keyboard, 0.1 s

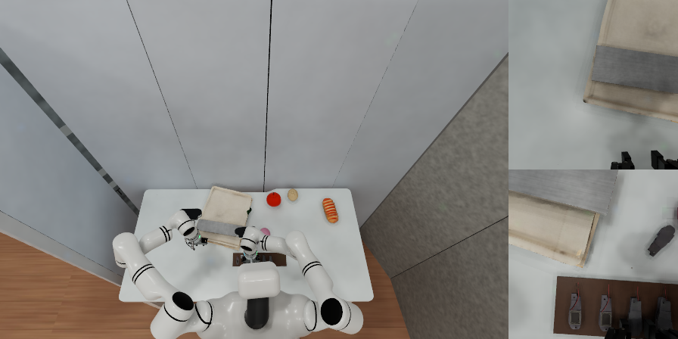R -29 1383 362, 0 100 0, 100 0 5, 22. L -268 1272 418, 0 99 11, 100 0 0, 28. Camera 1403, -1 84 55, 100 1 0

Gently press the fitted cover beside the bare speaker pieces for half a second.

R> r1 x4
